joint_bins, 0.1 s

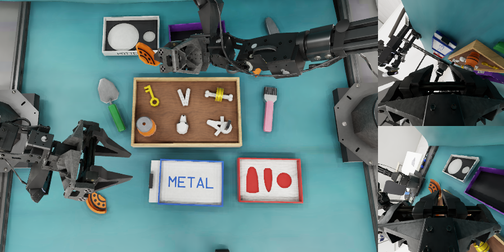R joints -15 16 26 15 -14 39, 143 58 128, 27 83 -49, 47 -55 -69, 4. L joints -20 -18 62 -28 -11 167, -98 130 134, -19 -80 -57, 86 15 -49, 49. Camera -128 -3 673, 20 0 -98, -2 -100 0

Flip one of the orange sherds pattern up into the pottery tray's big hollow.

125 133 118 129 139 119 0 127 128 125 131 140 129 201
